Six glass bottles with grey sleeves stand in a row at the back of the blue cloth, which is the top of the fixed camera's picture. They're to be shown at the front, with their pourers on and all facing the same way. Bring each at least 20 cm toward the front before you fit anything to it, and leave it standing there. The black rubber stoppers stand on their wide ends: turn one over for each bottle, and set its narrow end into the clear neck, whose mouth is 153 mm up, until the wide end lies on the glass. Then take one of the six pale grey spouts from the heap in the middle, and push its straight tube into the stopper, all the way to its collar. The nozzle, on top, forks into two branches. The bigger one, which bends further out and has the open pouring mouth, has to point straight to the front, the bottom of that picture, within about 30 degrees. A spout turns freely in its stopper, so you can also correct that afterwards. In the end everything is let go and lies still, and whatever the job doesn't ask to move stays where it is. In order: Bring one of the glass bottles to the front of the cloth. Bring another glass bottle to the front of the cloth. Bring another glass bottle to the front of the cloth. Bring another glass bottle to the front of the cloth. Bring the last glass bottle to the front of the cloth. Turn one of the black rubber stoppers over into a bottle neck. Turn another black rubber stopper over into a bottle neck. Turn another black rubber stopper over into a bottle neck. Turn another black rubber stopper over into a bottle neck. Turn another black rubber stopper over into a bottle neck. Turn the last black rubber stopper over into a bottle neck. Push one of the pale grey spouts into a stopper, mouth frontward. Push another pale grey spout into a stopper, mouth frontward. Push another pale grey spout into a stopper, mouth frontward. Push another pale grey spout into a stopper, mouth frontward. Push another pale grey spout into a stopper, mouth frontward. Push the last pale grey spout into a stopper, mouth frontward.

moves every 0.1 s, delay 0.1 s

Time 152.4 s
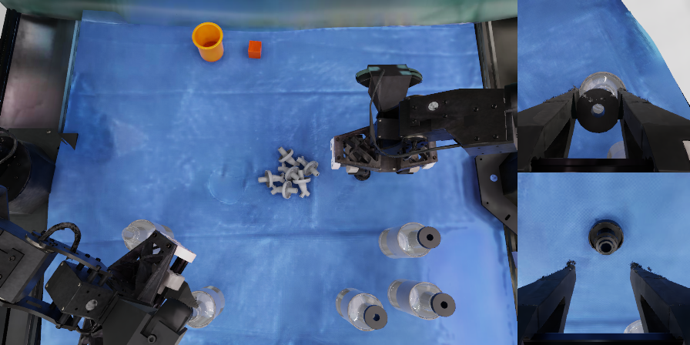C576 R543657293500600499600500501037 L475621234546584472449499414025

L499503499
L499503499
L499502499
hold
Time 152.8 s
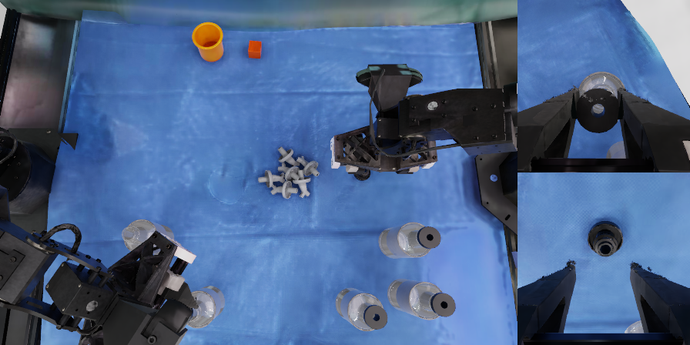C576 R543657293500600499600500500037 L475621233546584472449499414025

hold
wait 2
R501503500 L501502499
R502506500 L501505499
R502508500 L502507498
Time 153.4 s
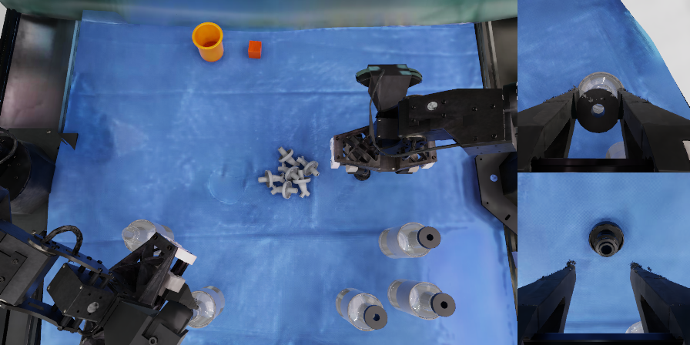C576 R543658293500600499600500500037 L475622233546584472449499414025

R502510500 L502508497
R501509500 L502507497
R501509500 L502507497
R502508500 L501507499
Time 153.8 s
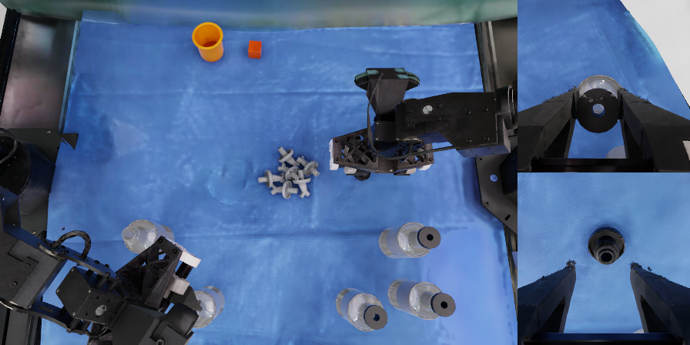C576 R543661293500600499600500500037 L476625232546584472449499414025

R502506500 L500508500
R501505500 L500508500
R501505500 L500508500
R502505500 L500509500
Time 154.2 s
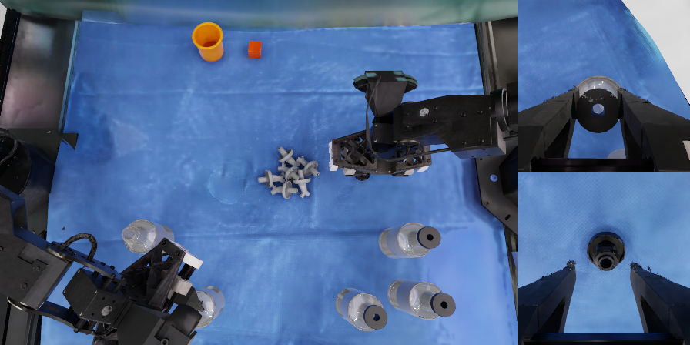C576 R543662293500600499600500500037 L476628232546584472449499414025

R502506500 L500509500
R501506500 L500509500
R502505500 L500508501
R502505500 L500508501
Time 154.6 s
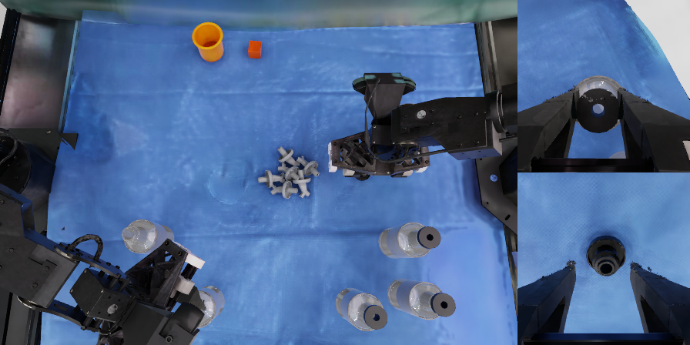C576 R543664293500600499600500500037 L476631232546584472449499414025

R502504500 L500506501
R502505500 L500503501
R502507500 L499502501
R502506500 L499503501
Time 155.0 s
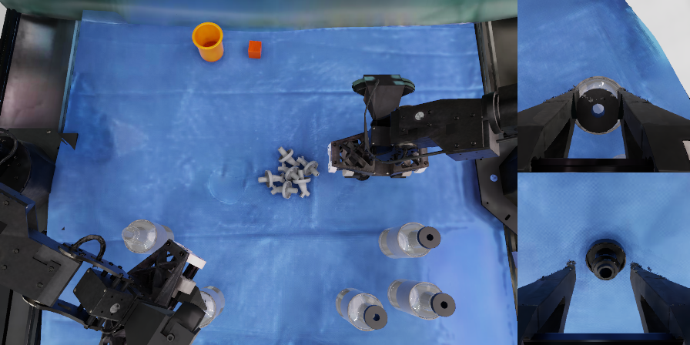C576 R543665293500600499600500500037 L476631232546584472449499414025

R502503500 L499503501
L499503501
R502501500 L499503501
R502501500 L499502501
R502501500 L499502501
L499502501
L499502501
L499502501
R500500500500499500462 L499501501501500501519
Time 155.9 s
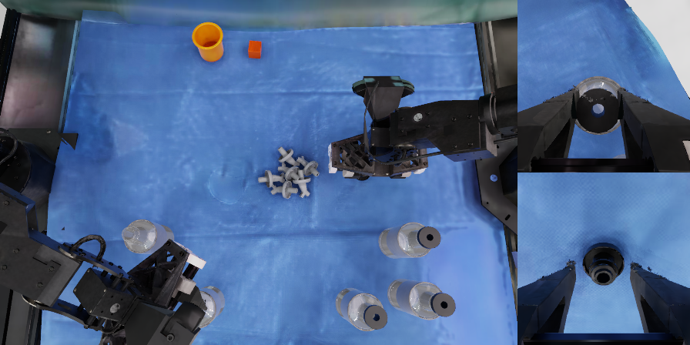C576 R544666293500600499600500500031 L476632232546584472449499414026

R500500499499500500462 L500499501501501500518
R500500500500500500476 L500498500501500500515
R500500500500500500487 L501495500
R500500500500499500487 L500485501
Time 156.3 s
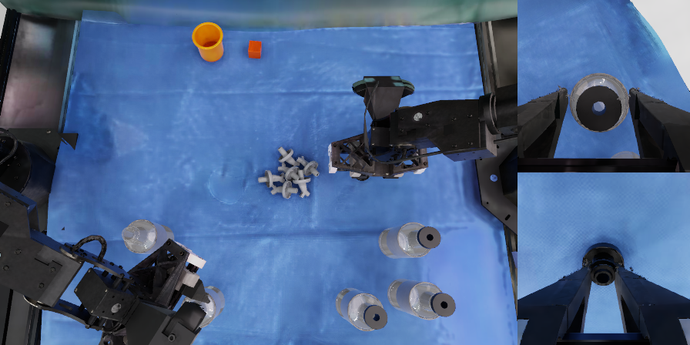C576 R544666293500600499600500500014 L476632232545585473449500414042

R500500500500499500487 L499475503498499498500
R499494500 L503466508495498492500
R499489500 L507460511492496486500
R497474500500500502490 L510467517490495483500
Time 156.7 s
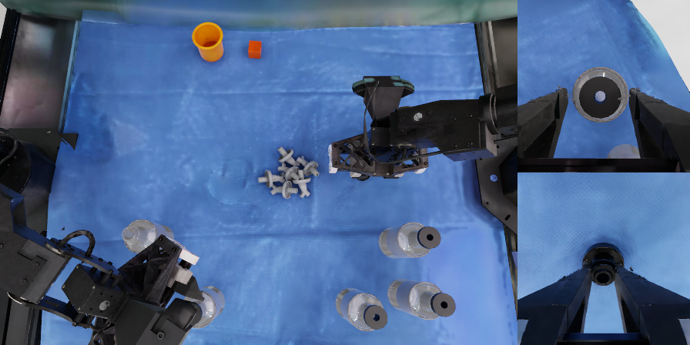C576 R545666293502600499600498500014 L475626234550582471450500413042

R493461500501500505490 L511474520489494481500
R491466500501500506490 L510482515492495486500
R488471500502500511490 L510482515492495485500
R485472499502500517490 L510481518492494483500
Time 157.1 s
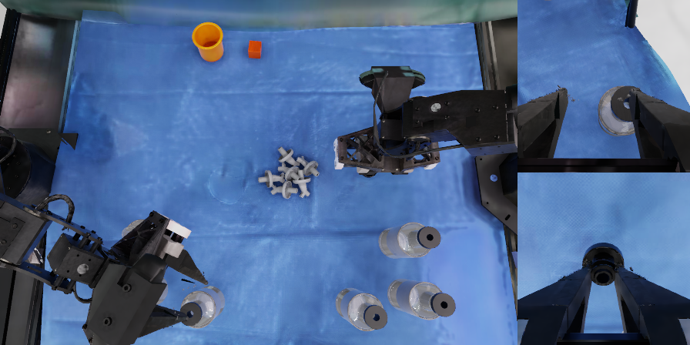C576 R544657293497600499600503501014 L477621239564569467455499411042

R482472498503499522490 L513478523491493479500
R483475497503499523490 L514478525490492478500
R481477496503499523490 L514479525491492478500
R481476496502499524490 L513479526491492479500
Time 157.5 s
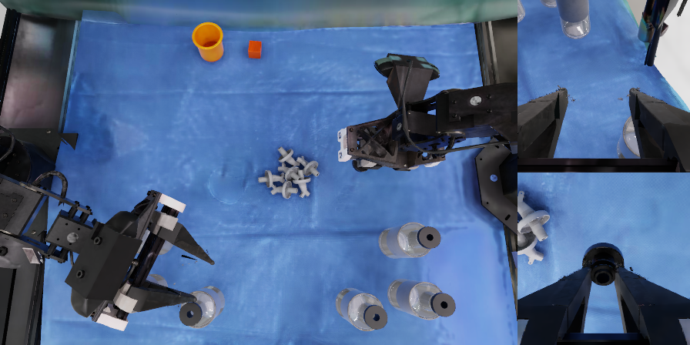C576 R538649293472596503596528501014 L481616247581549467462500407042

R480476495502499524490 L513480527492492479500
R480475495502499524490 L514480528492492478500
R480474495502499524490 L514482529493491478500
R479473494502498524490 L514484530493491479500
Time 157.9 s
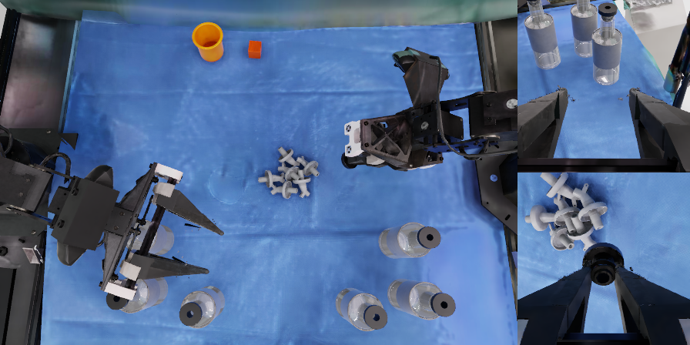C576 R532640293444583505583556501014 L486610257594522473472500404042

R479472494501498524490 L514485531494491479500
R478471494501498524490 L513486532495491479500
R478470494501498524490 L513488532495491479500
R478470494500498524490 L513489532496491479500
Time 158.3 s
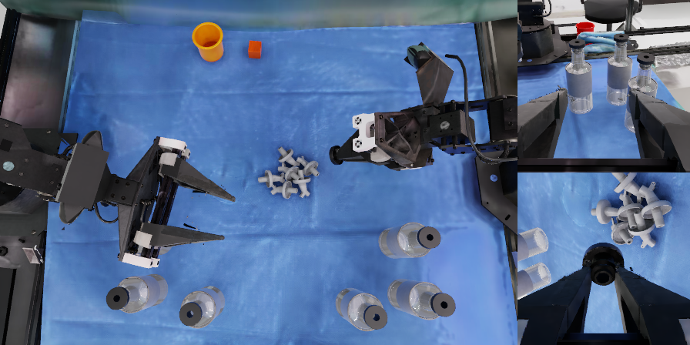C576 R526633292426567505567574502014 L490607266598500481481500402042

R478469494500498524490 L513489533496491478500
R477468493500498524490 L513489534496491478500
R477467492500497524490 L512490533497492478500
R477469492499497523490 L512489532497492477500
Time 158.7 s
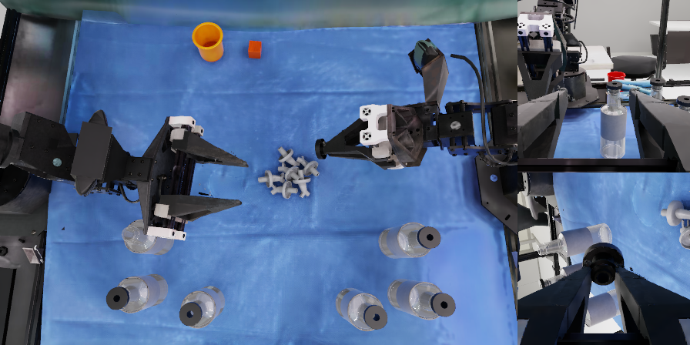C576 R518623292410544504544590502014 L494606277597476491490499400042

R477469493500497523490 L511490530498493477500
R479471494500497521490 L509491525499494479500
R484477494500498516490 L507492519499496484500
R486480495500498514490 L504493513499497489500
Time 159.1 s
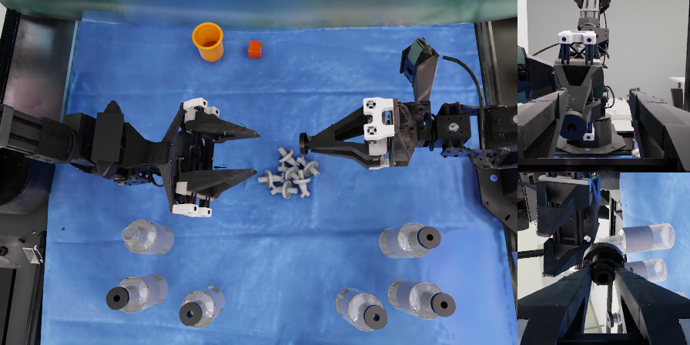C576 R512615291403523502523597501014 L497604285589455498497499400042

R487481496500498512490 L503493510499498492500
R487481495500498512490 L502493508500498494500
R488481496500498510490 L501493508500498495500
R489481496500499509490 L501494507500499495500
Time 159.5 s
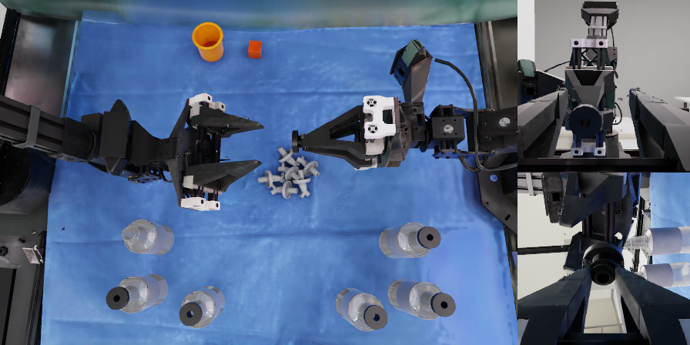C576 R510611290401512501512599501014 L498604287587450499498499400042

R491484497500499507490 L501494506500499496500
R491485496500499508490 L501494504500499497500
R490483496500499508490 L501494504
R490482496500499509490 L501494504
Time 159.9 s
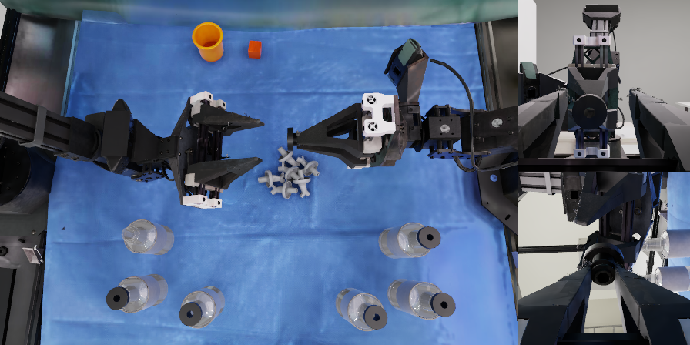C576 R508609290400506501506600500014 L498604287586449499498500400042

R492485496500498507490 L500494504
R494488496500498505490 L500495503
R495489496500499504490 L500496502
R495491497501499503490 L500497501
